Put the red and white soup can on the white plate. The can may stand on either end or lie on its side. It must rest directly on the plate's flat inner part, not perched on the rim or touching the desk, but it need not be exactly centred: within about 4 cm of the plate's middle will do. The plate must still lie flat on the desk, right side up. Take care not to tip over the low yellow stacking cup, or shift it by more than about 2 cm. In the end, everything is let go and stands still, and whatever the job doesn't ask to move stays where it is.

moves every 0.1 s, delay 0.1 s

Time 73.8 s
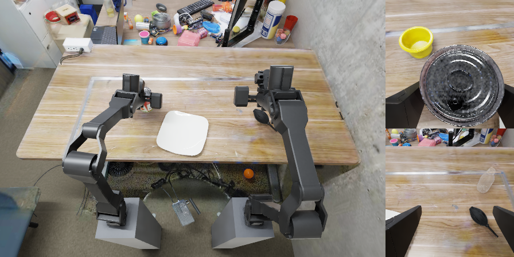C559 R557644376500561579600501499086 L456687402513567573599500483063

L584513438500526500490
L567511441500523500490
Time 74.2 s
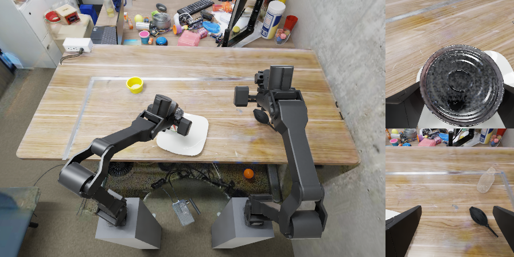C559 R557644376500561579600501499086 L488692379537566565587499450063

L510502488500504500490
L501500498
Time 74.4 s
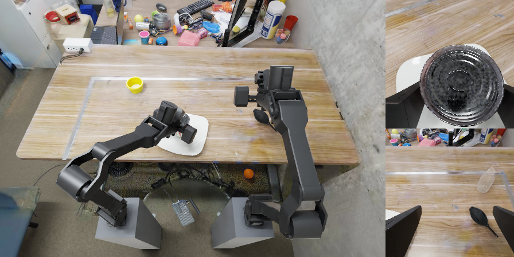C559 R557644376500561579600501499086 L493693374541566562584500445063

hold
hold
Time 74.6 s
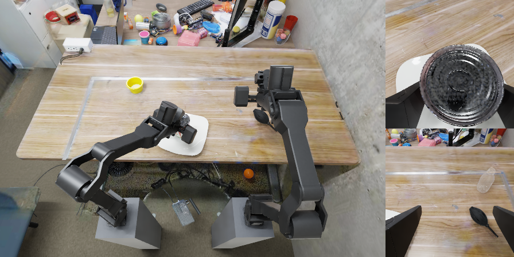C559 R557644376500561579600501499086 L493693375541566562584500445063

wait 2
L500502499
L500505500
L500505499
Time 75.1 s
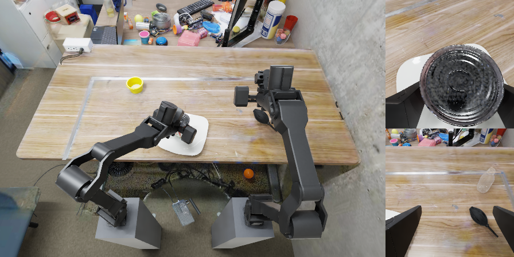C559 R557644376500561579600501499086 L493693375541566563584500445063

L500505500
L500505500
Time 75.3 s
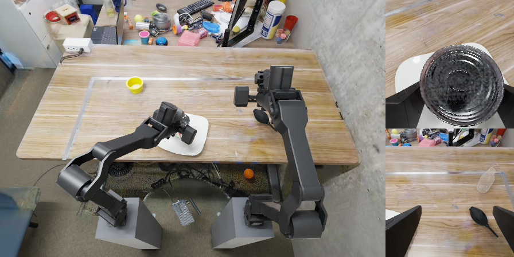C559 R557644376500561579600501499086 L493694374541566563584500445063

L500506500
L500505500
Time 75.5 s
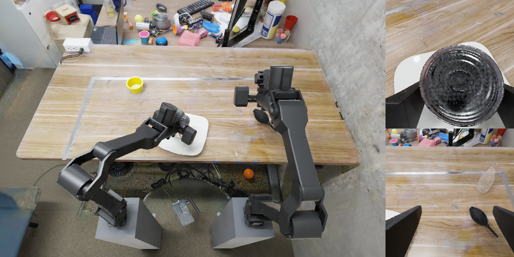C559 R557644376500561579600501499086 L493695374541566563584500445063

L500506499
L501505499
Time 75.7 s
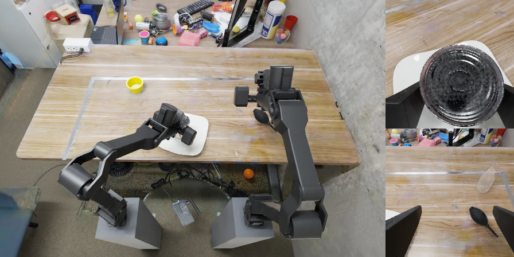C559 R557644376500561579600501499086 L493696374541566563584500445063

L501505499
L500505500
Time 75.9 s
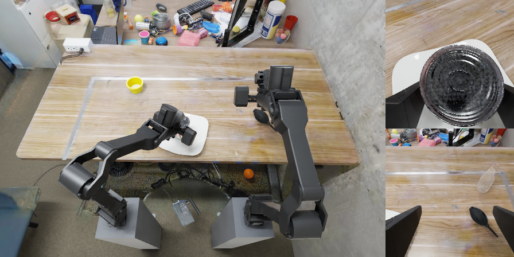C559 R557644376500561579600501499086 L493696374541566563584500445063

L500505500
L499506500
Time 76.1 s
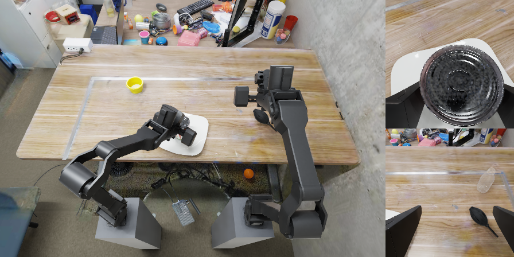C559 R557644376500561579600501499086 L493697374541566563584500445063

L500506499
L500506499
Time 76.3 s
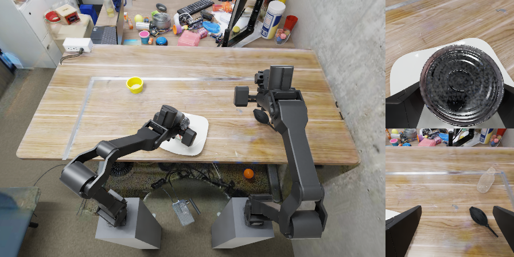C559 R557644376500561579600501499086 L493698375542566563584500445063

L500507499
L500500500500500500490
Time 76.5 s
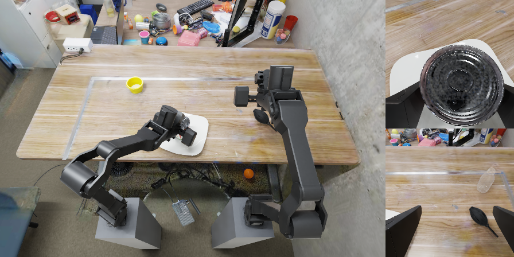C559 R557644376500561579600501499086 L493698375542565563584500445063

L500500500
hold
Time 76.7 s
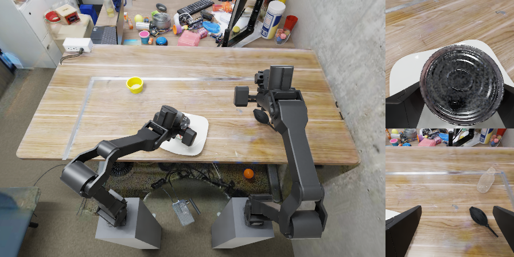C559 R557644376500561579600501499086 L493698375542565564584500445063

L500502499
L500502499
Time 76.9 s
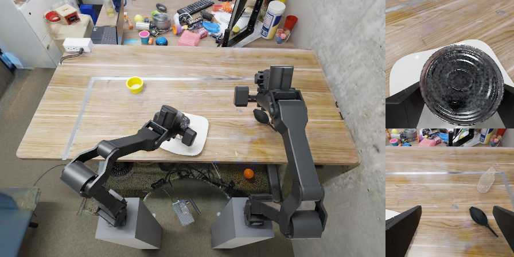C559 R557644376500561579600501499086 L493698375542565564584500445063

L500502499500500500524
L499501499500500500524
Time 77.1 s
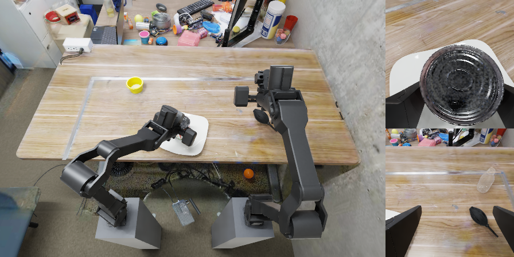C559 R557644376500561579600501499086 L493698375542565564584500445063

L493490491500500500523
L488480482
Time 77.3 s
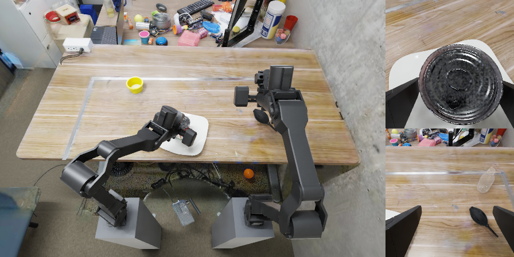C559 R557644376500561579600501499086 L493697374542565564584500445085

L482470474
L479464469
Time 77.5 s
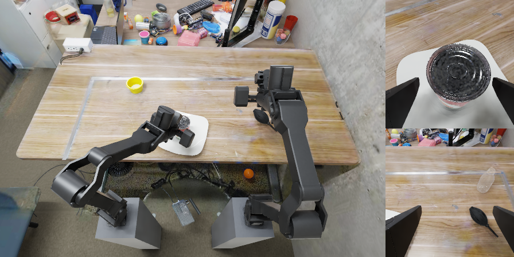C559 R557644376500561579600501499086 L490692370542565564584500445086

L479464470
L481468473
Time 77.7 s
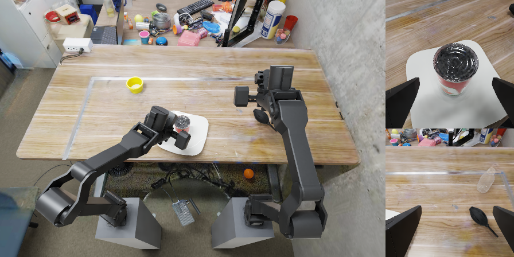C559 R557644376500561579600501499086 L486685364542565564584500445086

L490481485
L497494495
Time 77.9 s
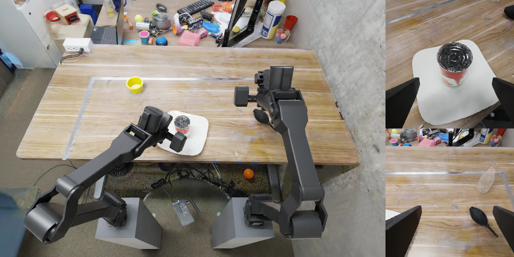C559 R557644376500561579600501499086 L483679360542565564584500445086

hold
hold
